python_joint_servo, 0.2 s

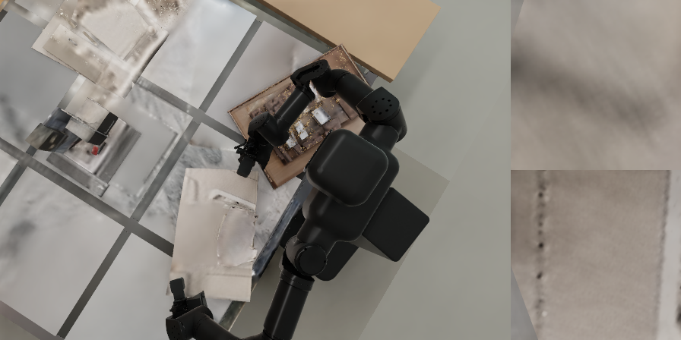R joints -48 -25 87 -109 -18 54 29, 321 74 71, 2 46 -89, 98 19 12, 0. L joints 85 78 45 -85 22 25 -46, 191 671 73, 0 1 -100, -67 -74 -1, 0. Camera 203 180 1386, 5 -9 -99, -84 -54 1
right.servo_j([-0.843, -0.432, 1.527, -1.903, -0.318, 0.951, 0.508])
right.gripper.move(0.000)
left.servo_j([1.482, 1.368, 0.794, -1.490, 0.388, 0.434, -0.809])
left.gripper.move(0.000)

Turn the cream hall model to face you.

right.servo_j([-0.826, -0.415, 1.527, -1.937, -0.323, 0.982, 0.485])
left.servo_j([1.474, 1.415, 0.768, -1.429, 0.413, 0.404, -0.802])
